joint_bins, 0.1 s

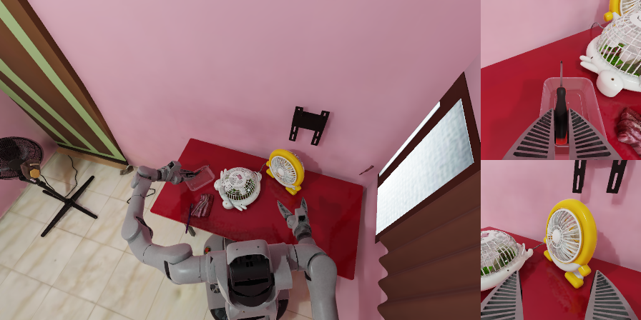R joints -144 3 10 -165 4 -25 6, 349 -264 175, 92 0 -40, 1 -100 3, 119. L joints 25 56 48 -64 -29 14 -64, 632 267 74, 33 -63 -70, -88 -47 0, 20. Camera -181 22 1410, 55 -4 -83, -11 -99 -3

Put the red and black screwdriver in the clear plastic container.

128 128 128 128 128 128 128 252 129 127 129 130 128 125 129 0
